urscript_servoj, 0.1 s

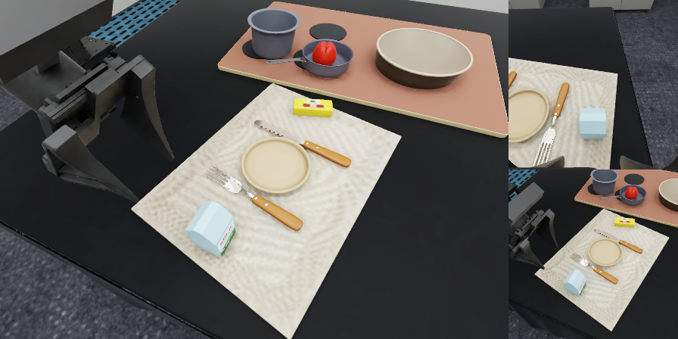R joints -35 130 118 -31 -25 -21, 513 -288 132, 79 -3 -62, -4 -100 0, 63. Camera 702 -392 374, -25 53 -81, 92 40 -2
servoj([-0.6098, 2.2631, 2.0559, -0.5384, -0.4386, -0.3720])
rq_move(37)

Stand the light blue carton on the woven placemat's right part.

halt
